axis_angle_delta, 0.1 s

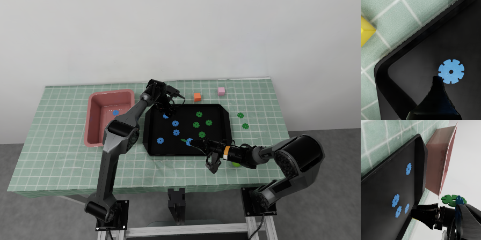R 221 -53 140, 45 84 -30, 0 34 94, 1. L 440 60 45, 7 -9 -99, -65 -76 2, 47. Camera -111 20 932, 49 -3 -87, -8 -100 -1

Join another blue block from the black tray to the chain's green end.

right gripper: 0.0
left position: 0.0 0.1 -0.3; rotation: 0.47 0.88 0.04 0.8; gripper: 4.8
